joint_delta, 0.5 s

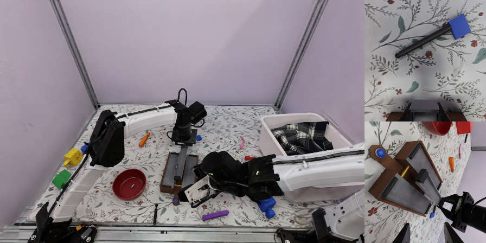R joints 75 87 51 -10 25 -67, 166 -32 132, 58 51 -64, 47 42 77, 42. L joints -50 142 130 -65 -11 -41, 366 9 63, 30 -6 -95, -15 -99 1, 29. Camera -172 9 649, 77 2 -64, 2 -100 -1

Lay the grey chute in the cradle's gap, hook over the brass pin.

R500500500500500500501 L495514516500500496471
